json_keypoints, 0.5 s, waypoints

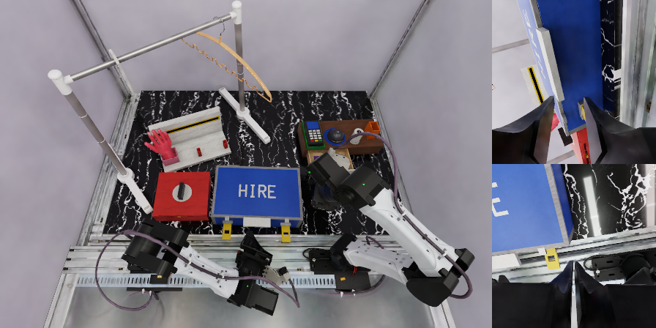R 133 -204 190, 40 0 -92, -23 -97 -9, 0. L 51 -1 85, 84 -34 -42, -39 16 -91, 32. Camera -171 12 947, 50 0 -86, 0 -100 0
{"right": {"points": [85.4, -203.4, 300.3, 135.3, -194.2, 191.0, 130.8, -213.6, 189.2]}, "left": {"points": [-49.8, 39.0, 135.3, 41.2, 2.8, 61.2, 61.4, -5.5, 108.4]}}

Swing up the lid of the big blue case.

{"right": {"points": [84.9, -203.0, 300.5, 134.6, -193.8, 191.2, 130.0, -213.2, 189.4]}, "left": {"points": [-29.1, 35.6, 136.5, 61.4, -0.1, 61.7, 81.9, -8.8, 108.7]}}
